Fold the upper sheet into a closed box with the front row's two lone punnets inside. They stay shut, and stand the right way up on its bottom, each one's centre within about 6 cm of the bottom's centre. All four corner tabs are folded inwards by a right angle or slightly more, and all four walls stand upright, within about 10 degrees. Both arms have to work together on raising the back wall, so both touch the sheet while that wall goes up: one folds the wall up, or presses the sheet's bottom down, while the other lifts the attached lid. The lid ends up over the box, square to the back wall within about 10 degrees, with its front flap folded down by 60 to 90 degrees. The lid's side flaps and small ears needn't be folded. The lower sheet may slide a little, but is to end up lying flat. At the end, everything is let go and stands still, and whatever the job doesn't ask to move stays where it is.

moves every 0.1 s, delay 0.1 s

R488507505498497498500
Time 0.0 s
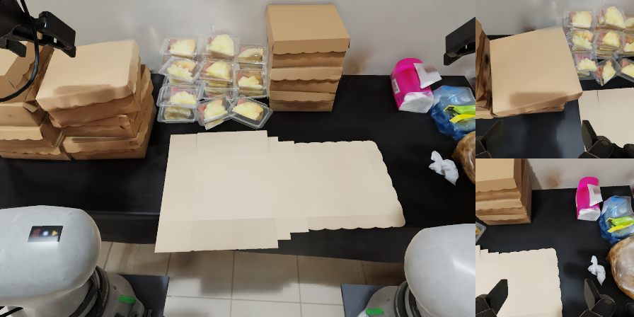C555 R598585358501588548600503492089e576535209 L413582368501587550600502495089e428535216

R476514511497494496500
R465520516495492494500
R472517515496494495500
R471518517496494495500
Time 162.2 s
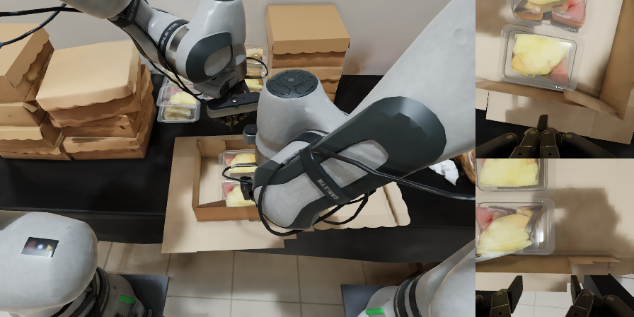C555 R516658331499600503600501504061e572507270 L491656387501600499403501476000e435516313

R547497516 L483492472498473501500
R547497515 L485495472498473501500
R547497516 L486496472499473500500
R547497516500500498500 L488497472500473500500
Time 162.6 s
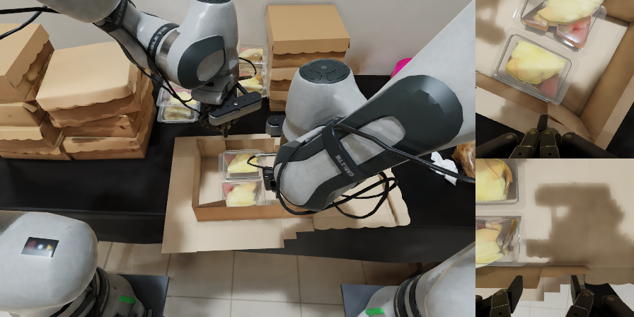C555 R528658336498600502600501503061e574507269 L486655380499600498413499451000e434513306

R547498516 L489497472500473500500
R546498515 L490496472500473500500
R546498514 L490496473500473499500
R546499513 L490496474501473499500
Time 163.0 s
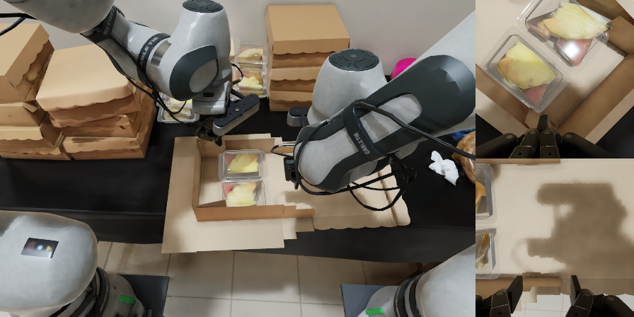C555 R540658342499600502600501502061e576507270 L483655372499600498430498429000e434511299

R546499513 L490497474501473499500
R546500511 L490498473501473500500
R546502510 L491499473501473500500
R546503507 L492502474501473500500
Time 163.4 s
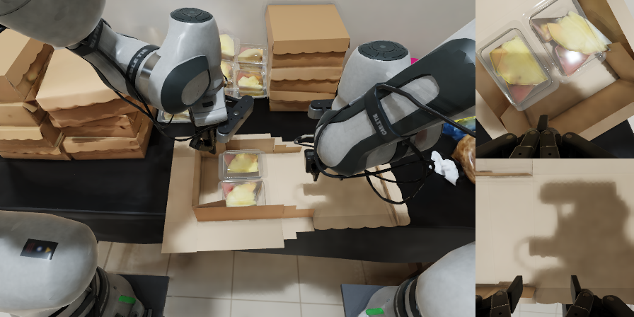C555 R552658347499600502600501502061e578507271 L479655366499600499452498412000e434509292

R546505505499499499500 L494505475501473499500
R546508502 L496511479501473499500
R546509500 L498516483501473499500
R546510499 L500522488500474499500
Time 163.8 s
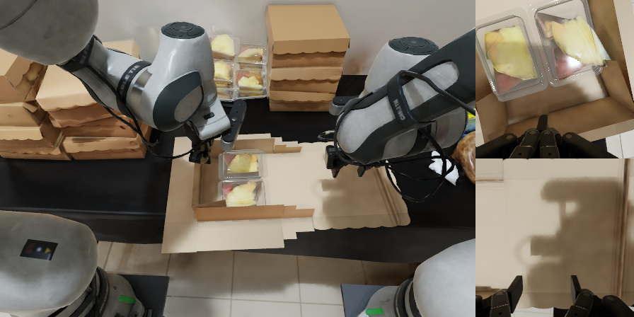C555 R564659350499600501600501502061e580507272 L476657359499600500478500402000e434509288

R546510498 L502526492500475499500
R541510497 L503536497499483499500
R536509497 L505546500498490499500
R531508496 L507552500497495498500
